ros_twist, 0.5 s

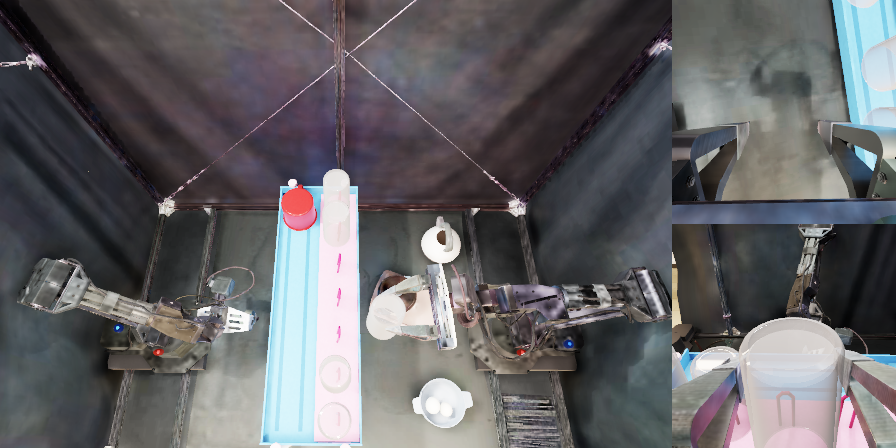R -33 -94 477, -8 100 -5, 100 8 1, 56. L 44 273 83, 36 -28 -89, -17 -96 23, 62. Camera -208 -7 1213, 43 2 -90, 1 -100 -1

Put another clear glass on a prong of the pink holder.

right_twist: {linear: {x: -0.015, y: 0.158, z: -0.040}, angular: {x: 0.00, y: 0.00, z: 0.00}}
right_gripper: {position: 0.041}
left_twist: {linear: {x: 0.000, y: 0.000, z: 0.000}, angular: {x: 0.00, y: 0.00, z: 0.00}}
left_gripper: {position: 0.062}
